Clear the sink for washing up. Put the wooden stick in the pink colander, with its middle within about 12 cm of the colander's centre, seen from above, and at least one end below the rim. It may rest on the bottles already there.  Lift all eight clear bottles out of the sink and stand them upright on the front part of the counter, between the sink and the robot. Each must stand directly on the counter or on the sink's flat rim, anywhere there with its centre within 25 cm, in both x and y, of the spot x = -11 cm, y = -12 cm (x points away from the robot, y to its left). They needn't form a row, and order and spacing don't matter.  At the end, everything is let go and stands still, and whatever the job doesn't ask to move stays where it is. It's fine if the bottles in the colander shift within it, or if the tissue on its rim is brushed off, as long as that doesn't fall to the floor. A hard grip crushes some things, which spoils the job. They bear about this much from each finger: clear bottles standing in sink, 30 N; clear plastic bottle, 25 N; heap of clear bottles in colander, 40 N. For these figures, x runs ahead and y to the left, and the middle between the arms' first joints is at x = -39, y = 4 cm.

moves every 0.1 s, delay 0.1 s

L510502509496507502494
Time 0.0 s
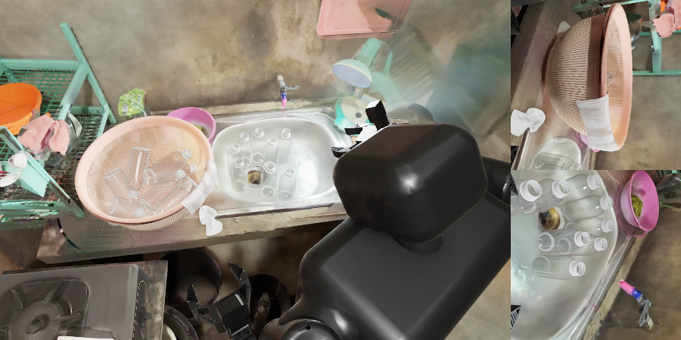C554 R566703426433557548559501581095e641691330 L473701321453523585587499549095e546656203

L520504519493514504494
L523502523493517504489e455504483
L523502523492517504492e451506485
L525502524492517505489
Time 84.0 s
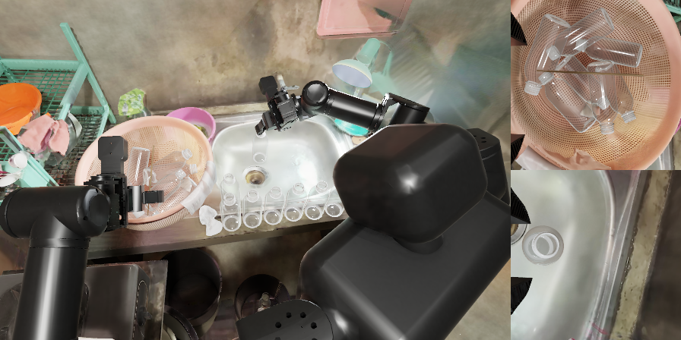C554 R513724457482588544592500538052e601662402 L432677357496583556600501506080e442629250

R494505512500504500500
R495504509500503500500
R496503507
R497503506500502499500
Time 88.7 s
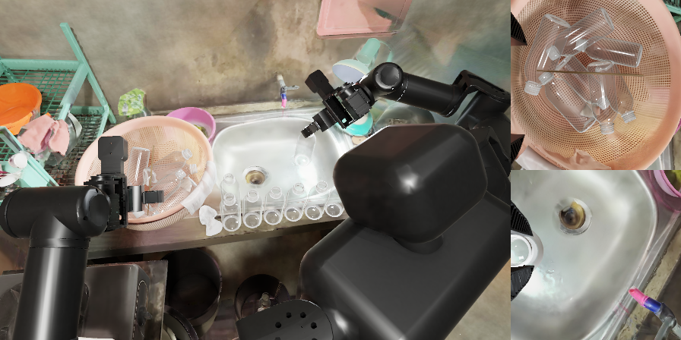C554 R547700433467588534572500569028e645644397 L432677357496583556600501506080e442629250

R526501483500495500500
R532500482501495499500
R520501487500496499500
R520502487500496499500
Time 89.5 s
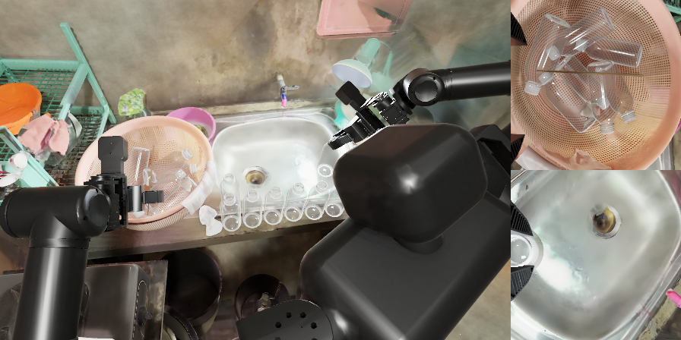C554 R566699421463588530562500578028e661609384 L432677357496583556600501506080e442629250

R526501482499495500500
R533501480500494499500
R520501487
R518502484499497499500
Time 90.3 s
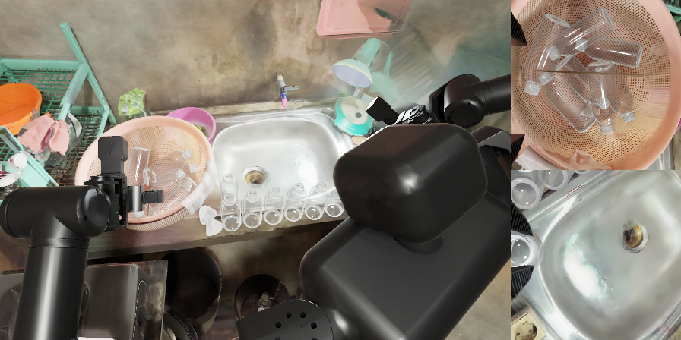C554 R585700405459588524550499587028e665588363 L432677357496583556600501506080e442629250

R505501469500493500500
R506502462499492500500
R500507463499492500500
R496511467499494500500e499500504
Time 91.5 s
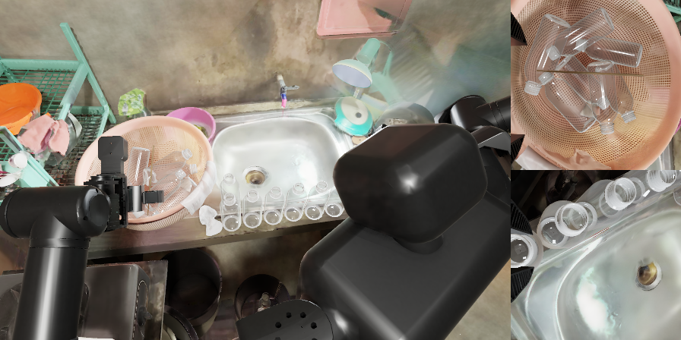C554 R585705387457588518537499593038e666586359 L432677357496583556600501506080e442629250

R500487500500500500512
R500475501501500500509
R499467500500500500505
R499478502
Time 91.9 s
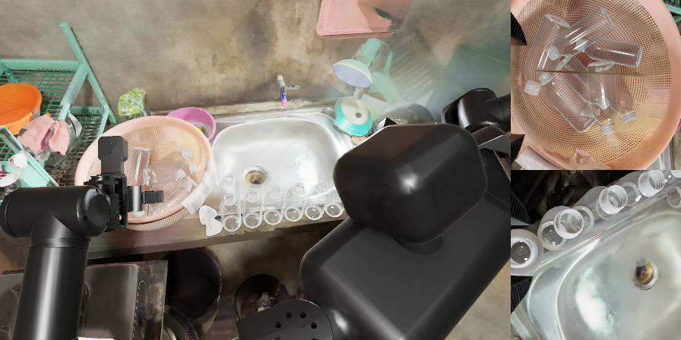C554 R585697387456588517537501593050e665582354 L432677357496583556600501506080e442629250

R499493502
hold
hold
hold
R508478506500500500528
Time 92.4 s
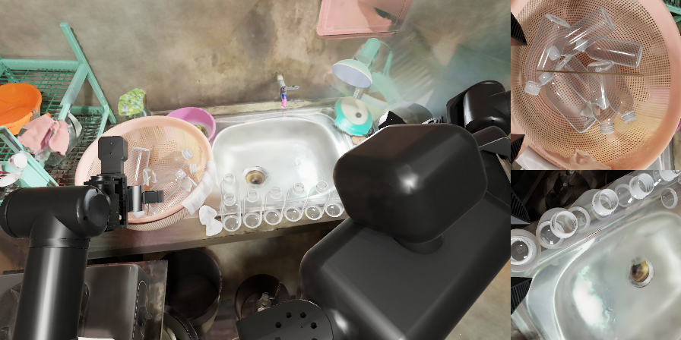C554 R585694387457588518537500593052e662577345 L432677357496583556600501506080e442629250

R516456512500500500528
R512468516503500500521
R504490509503500500508
hold
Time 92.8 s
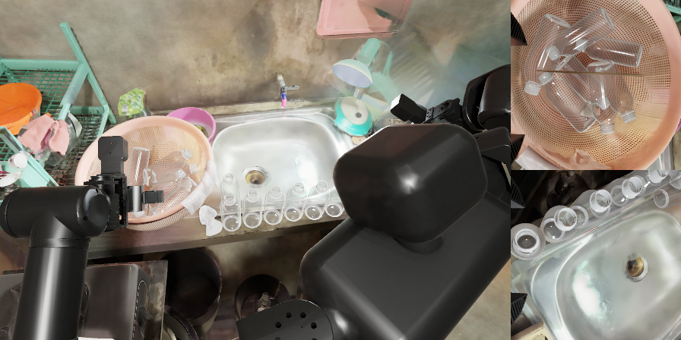C554 R589683390456588517536500593080e660573333 L432677357496583556600501506080e442629250

hold
hold
hold
hold
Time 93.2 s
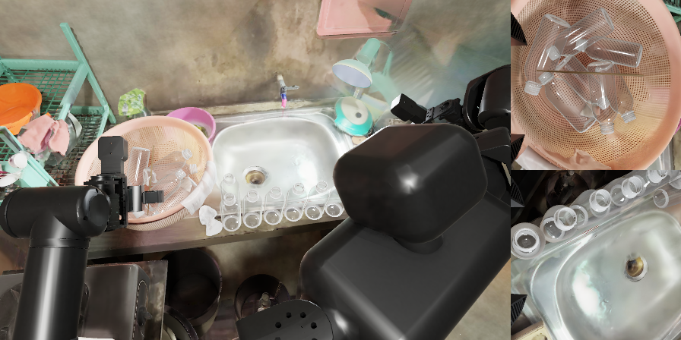C554 R589683390456588517537500593080e660573333 L432677357496583556600501506080e442629250

hold
hold
hold
hold
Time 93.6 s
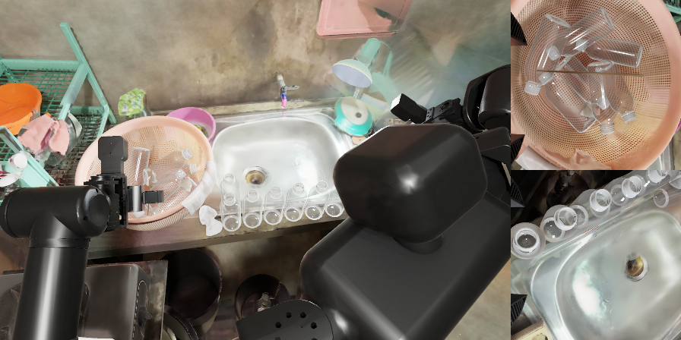C554 R589683390456588517537500593080e660573333 L432677357496583556600501506080e442629250

hold
hold
hold
hold
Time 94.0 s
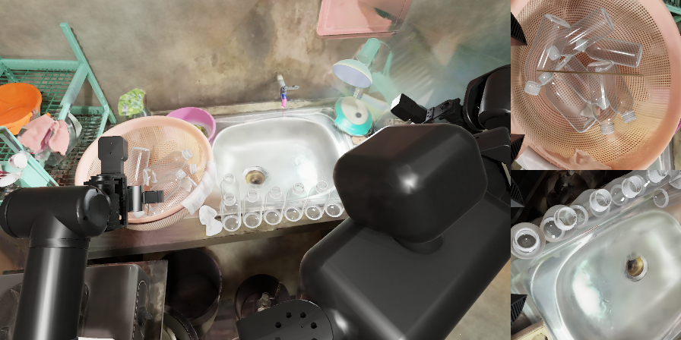C554 R589683390456588517537500593080e660573333 L432677357496583556600501506080e442629250

done
